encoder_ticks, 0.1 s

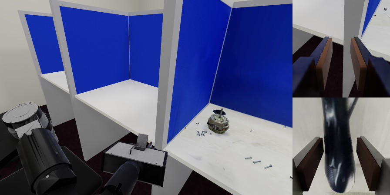R joints 71 68 57 112 -24 45 -60, 325 -646 27, -14 -11 -98, 64 -77 -1, 32. L joints -13 110 0 -115 -40 112 -111, 477 -22 139, 88 -24 -41, -27 -96 -1, 17. Torso joints 332. Base. Camera 123 -2 472, 91 -4 -42, -3 -100 3
2853,2818,2699,3325,1771,2554,1368,32,1900,3302,2042,740,1594,3322,790,17,332,0,0,2048

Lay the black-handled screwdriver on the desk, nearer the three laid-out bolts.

2853,2815,2701,3324,1767,2556,1372,0,1900,3302,2042,740,1594,3322,790,17,332,0,0,2048
